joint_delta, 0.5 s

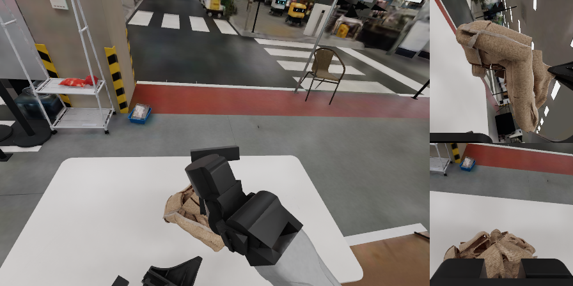R joints 35 103 120 -61 30 19, 397 -62 318, 79 -5 -61, 1 -99 10, 8. L joints -41 81 17 67 -9 -75, 286 -13 190, 85 -52 5, -17 -19 97, 74. Camera 147 23 750, 71 -19 -68, -15 -98 12

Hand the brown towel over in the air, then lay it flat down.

R501500501499501500492 L510615657551459426500
